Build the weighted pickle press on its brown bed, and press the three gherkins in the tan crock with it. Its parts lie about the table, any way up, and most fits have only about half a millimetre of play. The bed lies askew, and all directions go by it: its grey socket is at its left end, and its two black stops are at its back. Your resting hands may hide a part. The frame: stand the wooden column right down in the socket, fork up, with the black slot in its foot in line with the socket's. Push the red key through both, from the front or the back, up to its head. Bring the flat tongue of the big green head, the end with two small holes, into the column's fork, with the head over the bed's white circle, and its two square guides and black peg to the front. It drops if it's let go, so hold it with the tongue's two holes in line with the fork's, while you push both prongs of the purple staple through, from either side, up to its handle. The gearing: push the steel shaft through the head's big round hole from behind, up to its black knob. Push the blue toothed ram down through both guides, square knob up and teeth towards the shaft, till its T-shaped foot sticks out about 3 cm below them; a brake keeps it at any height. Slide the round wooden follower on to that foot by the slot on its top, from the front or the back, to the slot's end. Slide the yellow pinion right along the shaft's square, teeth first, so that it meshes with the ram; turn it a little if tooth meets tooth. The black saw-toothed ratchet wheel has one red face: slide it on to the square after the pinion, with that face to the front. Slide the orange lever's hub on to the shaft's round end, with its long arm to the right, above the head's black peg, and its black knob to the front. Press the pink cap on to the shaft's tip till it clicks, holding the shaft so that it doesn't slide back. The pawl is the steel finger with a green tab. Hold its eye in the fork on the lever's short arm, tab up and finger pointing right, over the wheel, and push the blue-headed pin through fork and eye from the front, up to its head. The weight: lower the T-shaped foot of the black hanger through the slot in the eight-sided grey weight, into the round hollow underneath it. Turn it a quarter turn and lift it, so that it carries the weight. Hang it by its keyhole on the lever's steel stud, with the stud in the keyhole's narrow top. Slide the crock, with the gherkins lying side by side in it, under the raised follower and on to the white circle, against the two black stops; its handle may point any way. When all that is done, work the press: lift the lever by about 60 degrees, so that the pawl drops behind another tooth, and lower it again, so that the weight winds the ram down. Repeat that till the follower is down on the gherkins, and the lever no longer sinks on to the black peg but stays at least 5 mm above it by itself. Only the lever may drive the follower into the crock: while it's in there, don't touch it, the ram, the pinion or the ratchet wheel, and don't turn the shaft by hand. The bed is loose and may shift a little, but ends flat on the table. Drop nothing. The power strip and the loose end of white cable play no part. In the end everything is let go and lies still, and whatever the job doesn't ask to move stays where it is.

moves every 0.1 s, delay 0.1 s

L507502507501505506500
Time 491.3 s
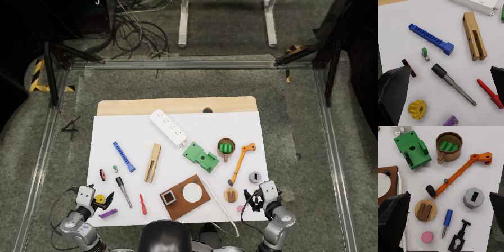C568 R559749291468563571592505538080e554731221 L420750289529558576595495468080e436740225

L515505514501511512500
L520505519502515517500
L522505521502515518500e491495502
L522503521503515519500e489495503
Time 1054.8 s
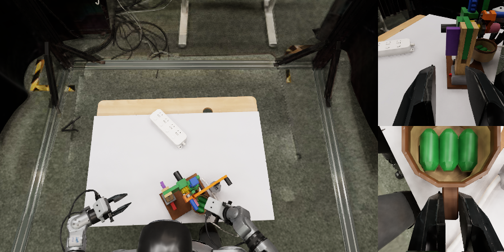C568 R521783274454586521541500591014e562724228 L446746279584525549550500414029e417720213

R501505504
R503504502
R504503500
R504501500
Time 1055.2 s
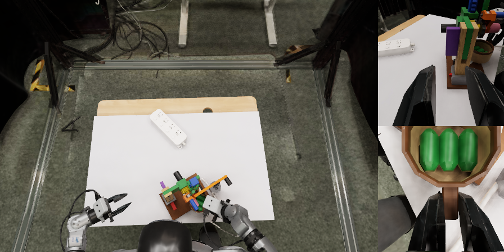C568 R520784275454587521541500591014e561725229 L446746279584525549550500414029e417720213

R503501500
R504501500
R504501500
R504500500
R504501500
R504501500
R504501500
R504501500
R504501500
R503500501
R502500501
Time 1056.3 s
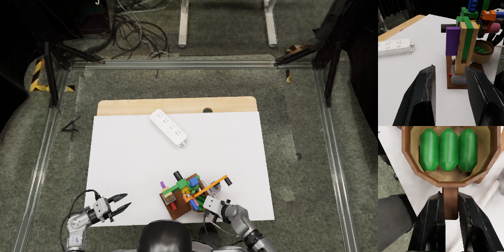C568 R521785275455587521542500591014e561725229 L446746279584525549550500414029e417720213

hold
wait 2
R499501503
R497501506500502501490
R497501506
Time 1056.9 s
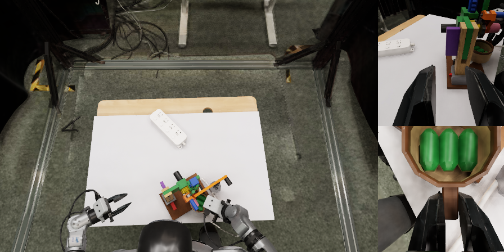C568 R521785276455586522543500590014e561725229 L446746279584525549550500414029e417720213

R497501505
R497501506500502500490
R496502505
R497503502
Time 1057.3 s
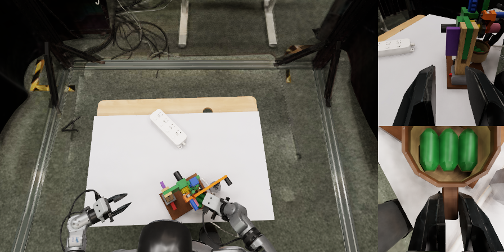C568 R519785278455586523545500589014e560727230 L446746279584525549550500414029e417720213

R499503500
R499503500
R499503501
R498502501
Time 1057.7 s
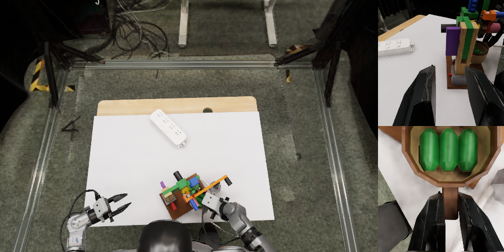C568 R520786278455586523546500589014e559727231 L446746279584525549550500414029e417720213

hold
hold
hold
R499500499500500500514
R499500499500500500511
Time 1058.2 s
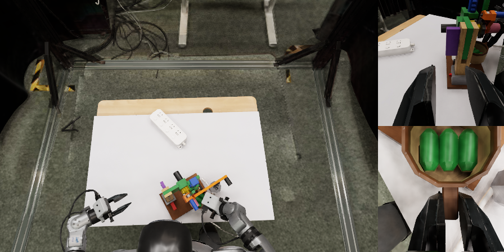C568 R519786278455586523545500589015e559727230 L446746279584525549550500414029e417720213

R499500499503500507509
R498499499507499513500
R500499500509500518500
R499497502510500520500
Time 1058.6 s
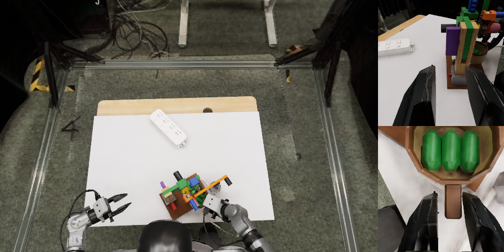C568 R519787278446579528544499590024e559727228 L446746279584525549550500414029e417720213

R499496502510500520500
R500496501510500520500
R501497501510501520500
R502497500510501520500
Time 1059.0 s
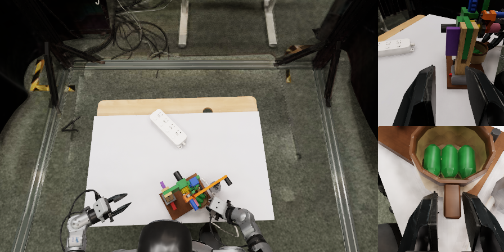C568 R518786278429561535544499590024e557729226 L446746279584525549550500414029e417720213

R503497501507501513500
R504498499503501506500
R504499499
R502499500
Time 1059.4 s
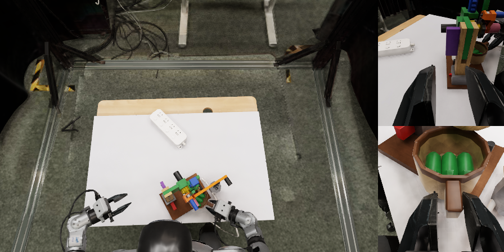C568 R518786278423551538544498590024e554731227 L446746279584525549550500414029e417720213

R502500500
R502500500
R502500500
R502500500
R502500500
R502500500
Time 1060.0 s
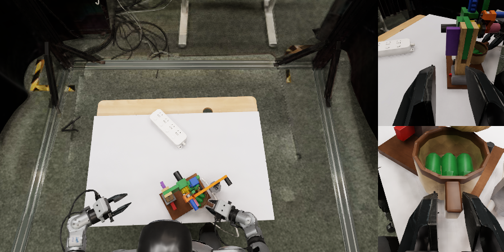C568 R518786279423550539544499590024e554731227 L446746279584525549550500414029e417720213

R502501499
R502501499
R502501499
hold
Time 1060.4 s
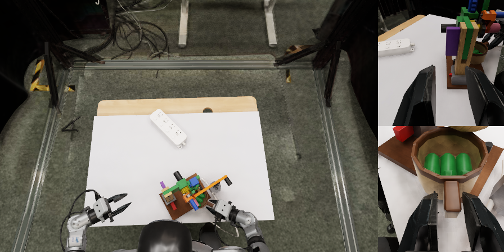C568 R518786279423550539545499590024e555731227 L446746279584525549550500414029e417720213

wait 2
R501500500
R501500500500500500476
R501500501500500500476
R500500501500500500487
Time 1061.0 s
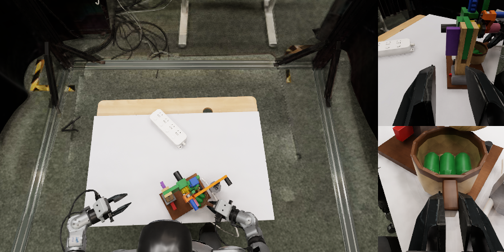C568 R519786279423550539545499589014e555731228 L446746279584525549550500414029e417720213

R500500500500500500487
R500500501500500500487
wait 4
R499499502
R499499503
R496499504500503500490
R493499505500506500490
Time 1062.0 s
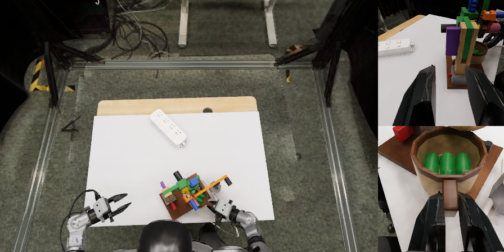C568 R518786279423550539545500589014e554731227 L446746279584525549550500414029e417720213

R493499503500506500490
R492499503500506501490
R491499503501506500490
R491499502501505500490
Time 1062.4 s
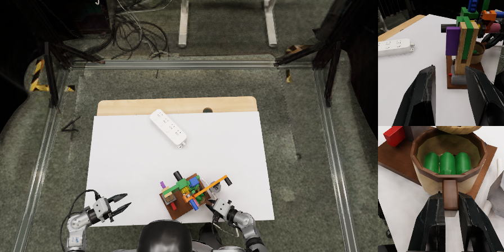C568 R517786281427550546554501584014e554731225 L446746279584525549550500414029e417720213

R491499502501505500490
R489498502501506500490
R490498501501505501490
R490498501501505500490
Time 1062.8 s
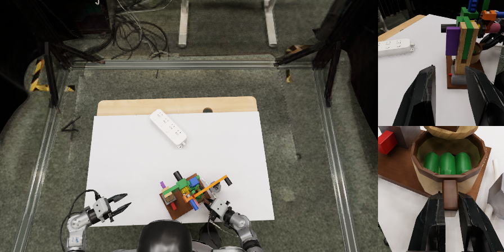C568 R515786282431550552561501579014e553732223 L446746279584525549550500414029e417720213

R489498502501506500490
R490498501501504500490
R490498503
R492499504
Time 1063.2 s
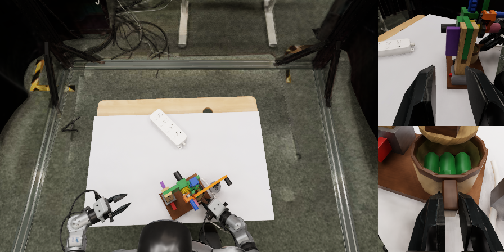C568 R514786282435550557566500575014e551733222 L446746279584525549550500414029e417720213

R491499505
R491499505
R492500505
R492500504
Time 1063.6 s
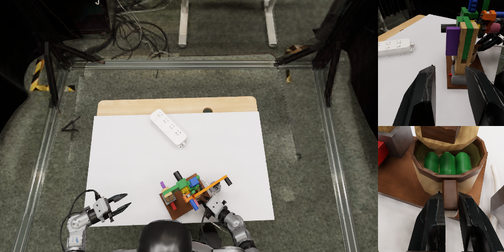C568 R512786284435550557566501575014e551733223 L446746279584525549550500414029e417720213

R494500503
R495500502
R500500500500500500490
hold
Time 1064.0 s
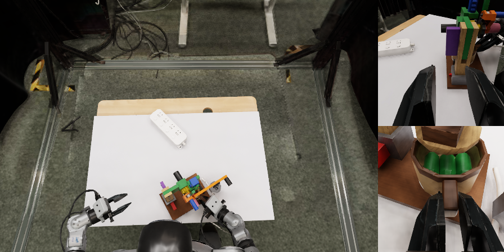C568 R511786285434550556565501576014e551733223 L446746279584525549550500414029e417720213

hold
hold
R499500500
R498500500
R497500500
R496500501
R496500501
R500500500
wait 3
R499500499
R498499499
R498499499
R497499498
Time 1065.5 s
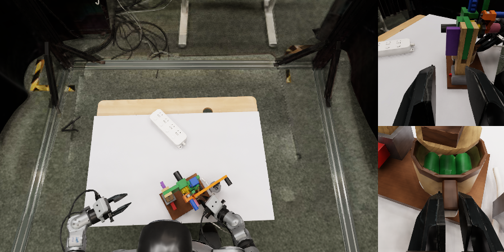C568 R511786285434550556565501576014e551733223 L446746279584525549550500414029e417720213

R497499499
R497499500
R497499500
R497499501
